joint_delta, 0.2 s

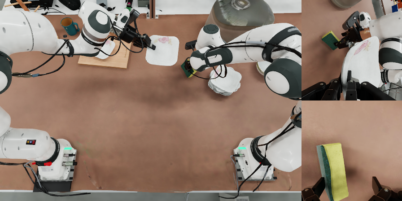R joints 36 24 -8 -124 5 148 8, 499 -262 46, 2 -2 -100, 29 -96 3, 89. L joints -2 19 -38 -112 -61 137 33, 474 6 294, -14 -82 -56, -36 -48 80, 10. Camera -92 7 1032, 36 1 -93, 0 -100 -1

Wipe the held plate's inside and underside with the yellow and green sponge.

R488458506486509463476499 L500500500500500500500490
